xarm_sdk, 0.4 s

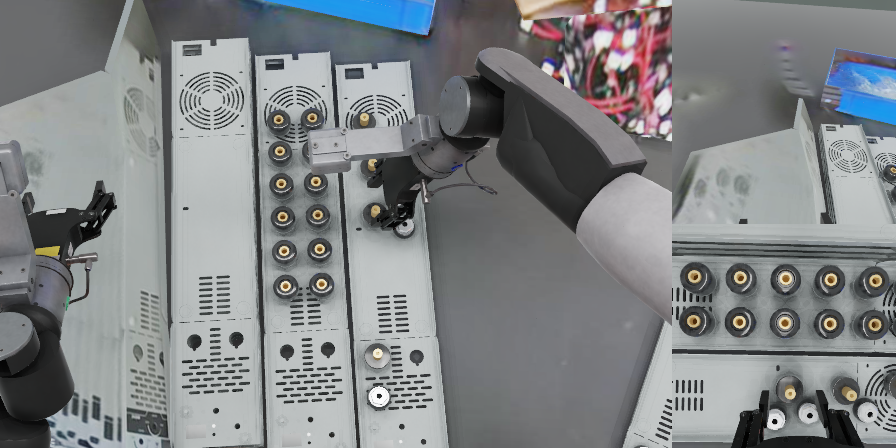R 510 33 70, -5 34 -94, 99 13 0, 43. L 438 376 205, 79 15 -59, 20 -98 1, 70. Camera 114 60 1097, 33 2 -94, 7 -100 0
right.set_servo_cartesian([509.6, 32.6, 69.7, -179.9, -20.3, 97.3])
right.set_gripper_position(523)
left.set_servo_cartesian([437.8, 375.9, 204.9, 178.7, -53.8, 12.3])
left.set_gripper_position(850)

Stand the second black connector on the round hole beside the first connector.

right.set_servo_cartesian([508.2, 31.1, 49.8, -179.8, -20.2, 97.4])
right.set_gripper_position(527)
left.set_servo_cartesian([437.7, 375.6, 204.7, 178.7, -53.8, 12.3])
